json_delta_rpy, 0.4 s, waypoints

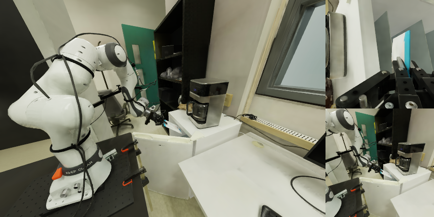R 500 258 158, 66 -55 -52, -53 15 -84, 5. Camera 224 -382 642, 34 84 -42, 91 -40 -7

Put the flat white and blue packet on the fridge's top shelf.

{"arm": {"position": {"x": 50.0, "y": 23.7, "z": -54.7}, "rotation": {"roll": -5.8, "pitch": -12.9, "yaw": 2.1}, "grip": 0.00}}
